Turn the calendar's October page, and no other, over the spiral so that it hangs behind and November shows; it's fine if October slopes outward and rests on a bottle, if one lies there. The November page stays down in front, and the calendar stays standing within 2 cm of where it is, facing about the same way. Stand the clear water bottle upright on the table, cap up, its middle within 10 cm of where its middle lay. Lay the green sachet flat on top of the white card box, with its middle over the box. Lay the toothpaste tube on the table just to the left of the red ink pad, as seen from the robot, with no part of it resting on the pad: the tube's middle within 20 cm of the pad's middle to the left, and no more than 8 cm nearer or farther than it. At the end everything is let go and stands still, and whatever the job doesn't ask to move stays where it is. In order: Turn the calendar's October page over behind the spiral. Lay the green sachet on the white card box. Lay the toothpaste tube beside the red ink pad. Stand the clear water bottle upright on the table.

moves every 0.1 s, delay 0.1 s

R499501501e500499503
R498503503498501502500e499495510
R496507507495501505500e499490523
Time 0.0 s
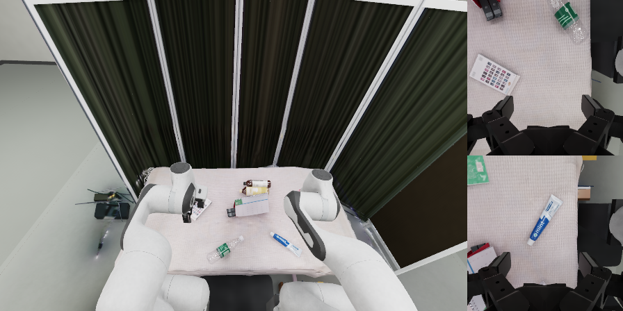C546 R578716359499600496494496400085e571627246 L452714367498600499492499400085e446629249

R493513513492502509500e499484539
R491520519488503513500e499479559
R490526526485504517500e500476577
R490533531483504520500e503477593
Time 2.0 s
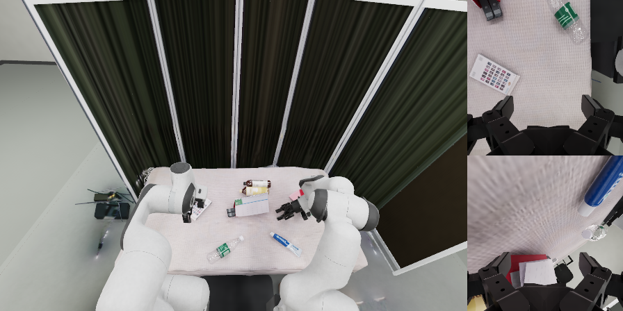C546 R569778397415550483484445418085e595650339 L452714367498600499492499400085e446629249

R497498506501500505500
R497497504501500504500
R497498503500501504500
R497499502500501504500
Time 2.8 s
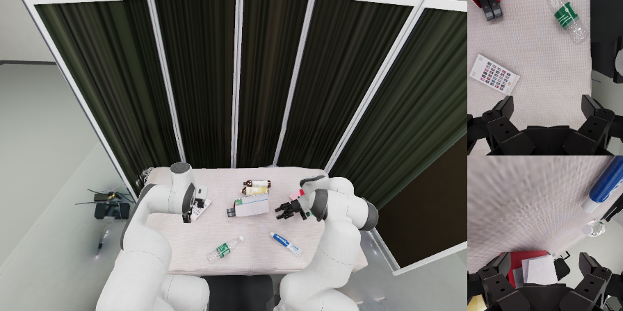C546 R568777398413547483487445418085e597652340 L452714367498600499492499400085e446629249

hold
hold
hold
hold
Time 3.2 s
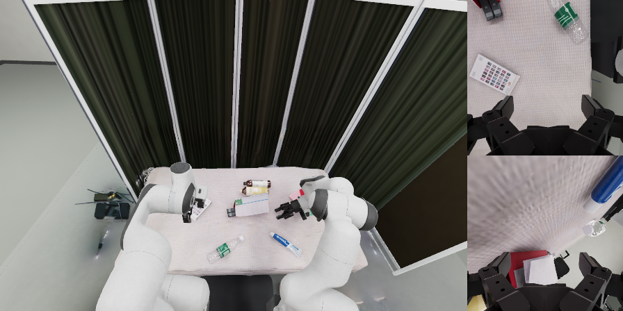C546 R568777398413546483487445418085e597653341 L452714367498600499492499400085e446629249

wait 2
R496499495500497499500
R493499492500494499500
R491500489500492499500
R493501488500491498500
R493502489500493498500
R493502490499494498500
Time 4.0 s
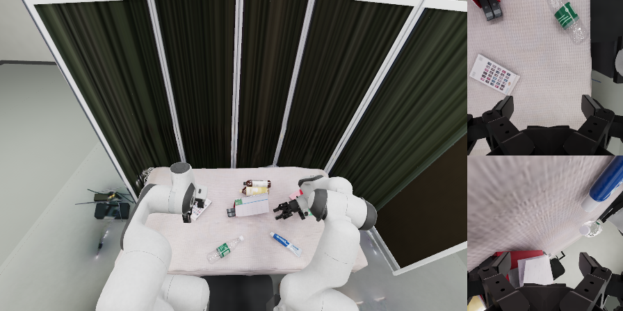C546 R565777397413545479491445417085e596653341 L452714367498600499492499400085e446629249

R493502490499496498500
R493502489499496497500
R495502489499497497500
R497502490499497497500
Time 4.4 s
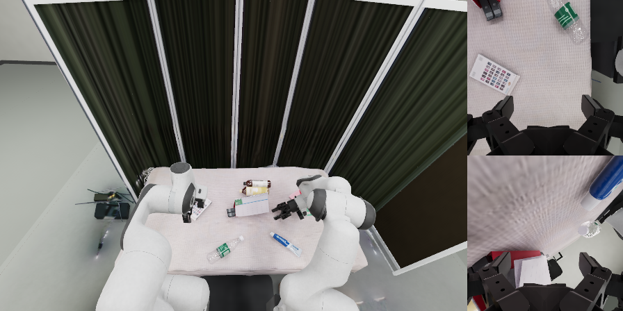C546 R563777397413545478493445417085e595653341 L452714367498600499492499400085e446629249

R499502490499497497500
R500502491500498497500
R500502491500498497500
R500502491500498497500
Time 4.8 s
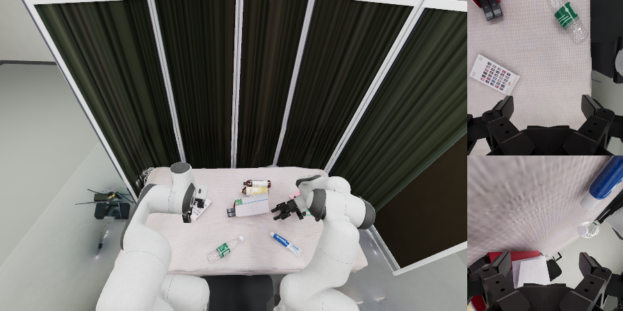C546 R563777396413544478493445417085e595653341 L452714367498600499492499400085e446629249

R500502492500498497500
R501501495500498497500
R501500498501499497500
hold
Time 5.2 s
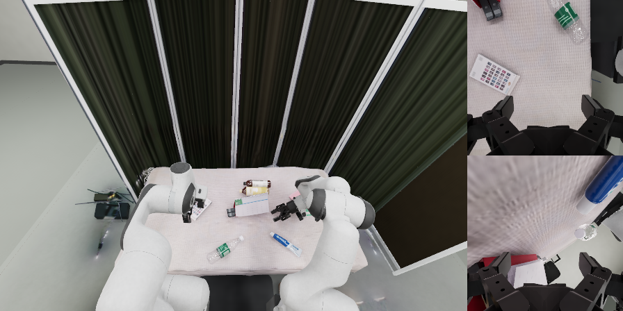C546 R562778394414545476494445417085e595652341 L452714367498600499492499400085e446629249

R502499500
R502500499
R502501499
hold
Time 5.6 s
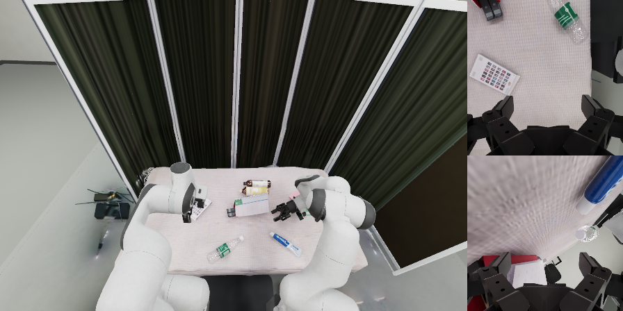C546 R563777394415547476493445417085e594651341 L452714367498600499492499400085e446629249

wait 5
R497501501500502500500
R495501501500504500500
R493501501500504500500
R492499501500504501500
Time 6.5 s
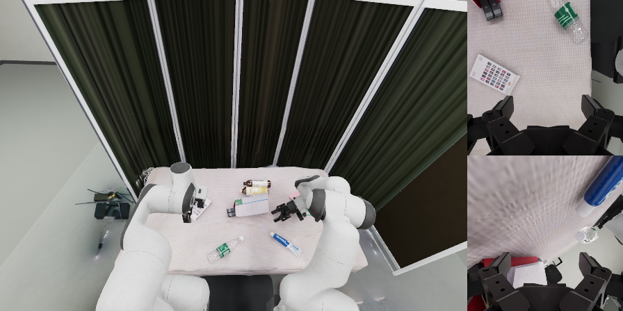C546 R563778393415548476492445417085e594651341 L452714367498600499492499400085e446629249

R491497502500504501500
R491496502500503501500
R491495502500503501500
R491494502500503501500
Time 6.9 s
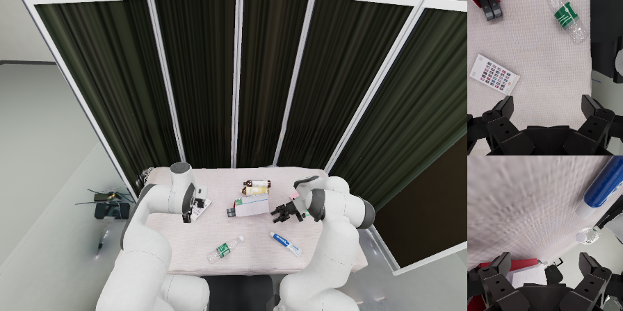C546 R562779393416548476492445417085e593651341 L452714367498600499492499400085e446629249

R490492502500504502500
R490490502501504502500
R489488502501504501500
R489486502501503501500
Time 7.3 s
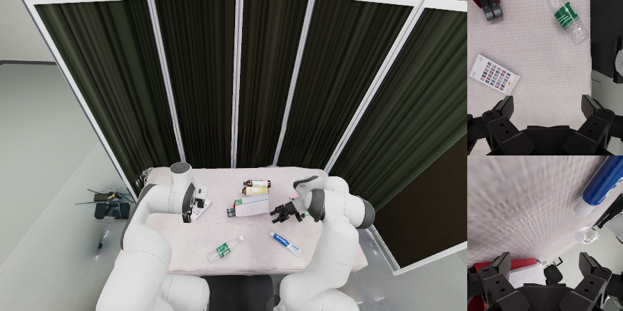C546 R560778392415547476492445417085e593650340 L452714367498600499492499400085e446629249

R488482500501503501500
R487480499500503501500
R489475496495506500500
R490472493489510498500
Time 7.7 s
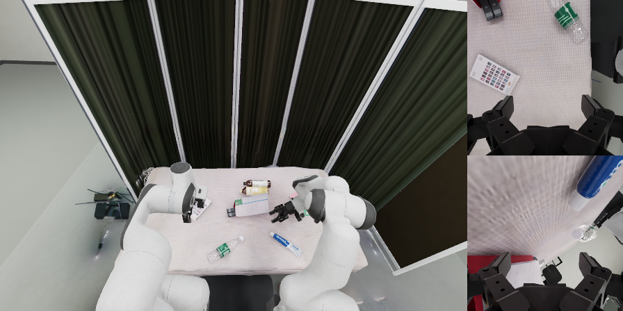C546 R558774391416548476492445417085e591647337 L452714367498600499492499400085e446629249

R493467489483513497500
R495464485479515496500
R496470488484512498500
R496478492489509500500
